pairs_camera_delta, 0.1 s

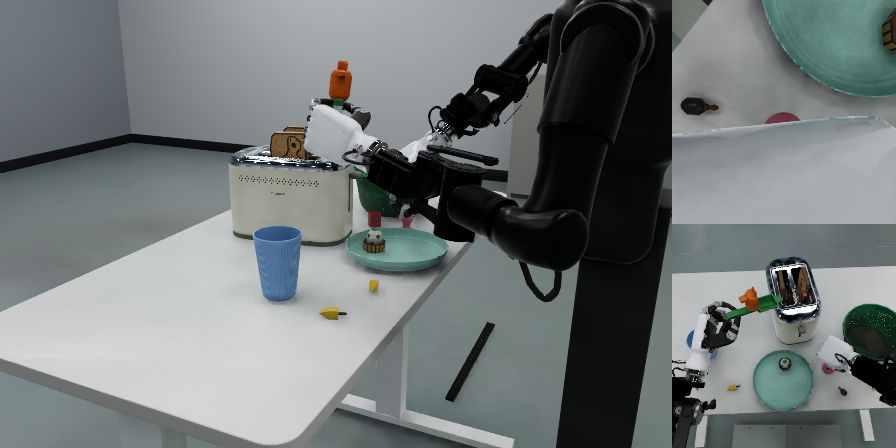R 156 -34 1375, 4 98 18, -96 9 -27, 45, tips -45 117 186, -45 180 203, -49 123 148, -68 130 137, -88 137 128. L 4 -210 1098, 12 -74 67, -98 -19 -3, 14, tips 36 116 189, 39 168 200, 43 125 148, 65 130 141, 85 134 133. Camera 403, 0 -95 -31

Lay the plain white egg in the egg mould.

R: position x=+0 y=+7 z=+2 rotation rx=+0.1 ry=+0.0 rz=-0.1 grip=+6 thumb thumb_x=+0 thumb_y=+0 thumb_z=+0 index index_x=+0 index_y=-1 index_z=+0 | L: position x=+0 y=+0 z=+0 grip=-14 thumb thumb_x=+0 thumb_y=+0 thumb_z=+0 index index_x=+0 index_y=+0 index_z=+0
